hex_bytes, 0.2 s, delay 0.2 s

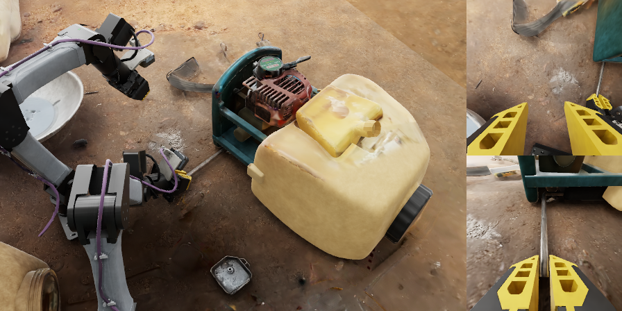R -138 970 644, 67 51 55, 67 -8 -74, 10. L -268 789 812, 25 91 32, 78 0 -63, 47. Camera 986, 0 80 60, 100 0 0

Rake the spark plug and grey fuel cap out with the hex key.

8767F88F27F88037F6FFF8008008008008008007EC
